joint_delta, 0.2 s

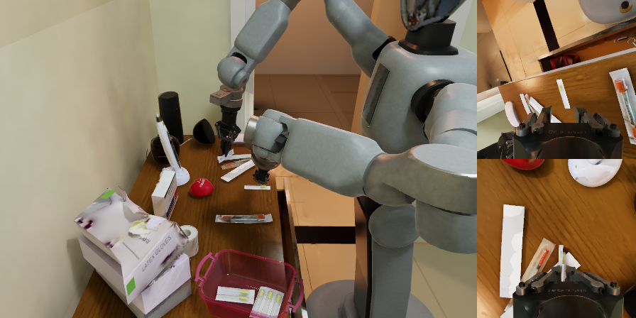R joints -113 -77 43 99 113 -28 -18, 492 -212 31, 12 2 -99, 80 -60 8, 9. L joints -32 -25 77 -118 28 -43 25, 372 41 112, 1 -66 -75, 32 71 -63, 37. Camera 429 884 665, 1 -86 -51, -100 -1 0

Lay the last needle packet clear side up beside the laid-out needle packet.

R515502501502492494484491 L518620546509744464174508
